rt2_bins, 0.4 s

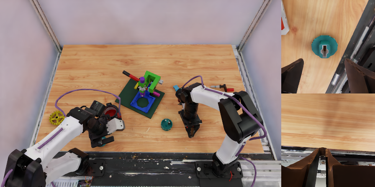R 158 -195 37, -27 -6 -96, 18 -98 1, 13. L 130 229 63, 6 -26 -96, -97 -25 1, 73. Camera -172 22 954, 52 2 -86, 1 -100 -2

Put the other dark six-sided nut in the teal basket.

0 121 131 154 130 120 208 255 128 128 128 128 128 128 41
